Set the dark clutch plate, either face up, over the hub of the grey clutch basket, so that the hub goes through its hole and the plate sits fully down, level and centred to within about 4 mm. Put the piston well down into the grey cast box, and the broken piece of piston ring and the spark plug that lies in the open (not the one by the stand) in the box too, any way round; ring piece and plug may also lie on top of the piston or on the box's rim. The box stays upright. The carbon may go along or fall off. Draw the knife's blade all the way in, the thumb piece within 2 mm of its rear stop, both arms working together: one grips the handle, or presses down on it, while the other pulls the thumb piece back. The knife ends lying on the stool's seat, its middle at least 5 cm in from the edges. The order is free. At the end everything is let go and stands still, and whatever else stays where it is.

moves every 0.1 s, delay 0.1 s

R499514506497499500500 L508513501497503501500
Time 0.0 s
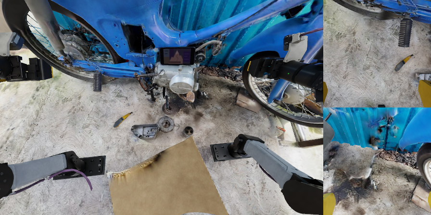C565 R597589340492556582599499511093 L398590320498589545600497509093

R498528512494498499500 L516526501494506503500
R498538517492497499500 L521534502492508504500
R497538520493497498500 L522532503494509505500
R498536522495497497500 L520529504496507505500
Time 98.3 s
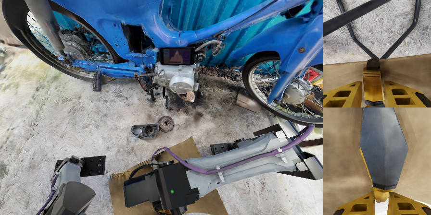C565 R507632224507592461597504526010 L510636217501595532402507482019

R501500502509501501500 L500501498
R499499503507501501500 L500501497
R499498504505501501500 L500500497
R499497504504501501500 L500500498
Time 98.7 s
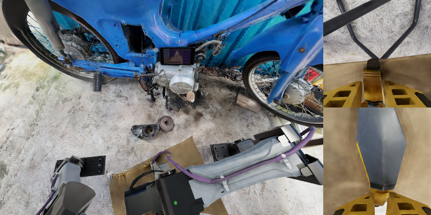C565 R508633223506594466596503527010 L510636217501595532402507482019

R499497504504501501500 L500500498
R499497504504501501500 L500501498
R499498504503501501500 L500501498
R499498503 L500500498
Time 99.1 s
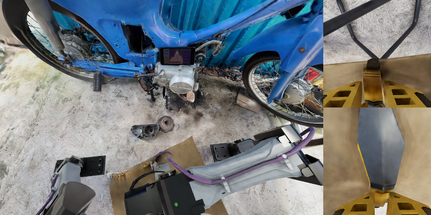C565 R508633224506595469596503526010 L510636217501595532402507482019

L500500498
L500500498
L500500498
L500500498
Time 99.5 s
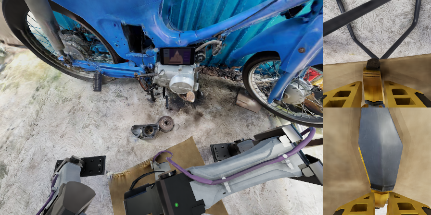C565 R508633224505595470597503526010 L510636217501595532402507482019

L500500498
R500509500 L501501496
R500518500 L502501494498501499490
R500526512501500499500 L505502482493502497490
R500534525503500498500 L509503470488502495490
R500542536505499496500 L513504458484503493490
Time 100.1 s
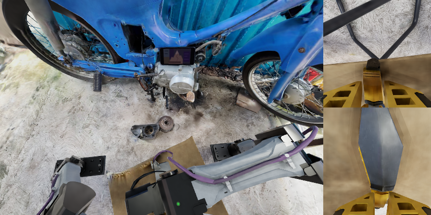C565 R508633224504595468597505526010 L510636217501595532402507482019

R500545539508499495500 L514504455483503492490
R499548553516499496500 L518503442478505491490
R496549564522499496500 L521501430474506489490
R497549559523499497500 L521501430474506489490
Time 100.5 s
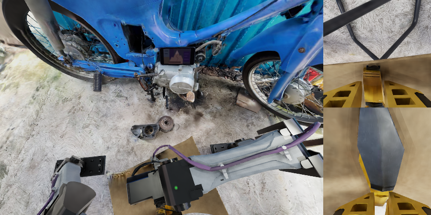C565 R507633227504592462597507525010 L510636217501595532402507482019

R496552567528499496500 L524500419469507486490
R496552568529500496500 L524500419469507486490
R496551567529501496500 L524500420469507486490
R496552567529502495500 L524500420469507486490
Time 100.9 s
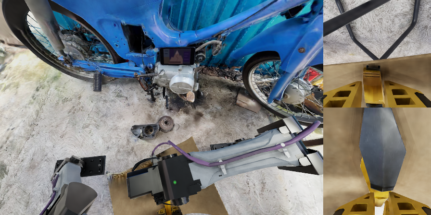C565 R507633228504592461596508528010 L510636217500595532402506482019

R496552566529503495500 L524500420469507486490
R497552566529503495500 L524500420469507486490
R498551557527502495500 L524500420469507486490
R499551554527501495500 L524500420469507486490
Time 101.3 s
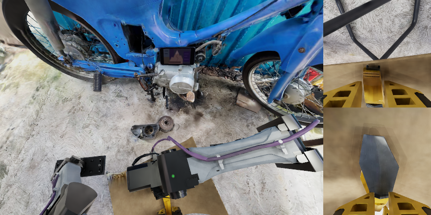C565 R507634232504593463596507528010 L510636217500595532402506482019

R499550553526502495500 L524500420469507486490
R499550553526502495500 L524500421469507486490
R499550553526502495500 L524500421469506486490
R498550553526502495500 L524500420469507486490
R498549553526502495500 L524500420469507486490
R498549553526502495500 L524500421469507486490
R500500500500500500500 L500500500500500500490
R500500500
R499502502 L500500497
R499502502 L500500496
R499502502 L500501496
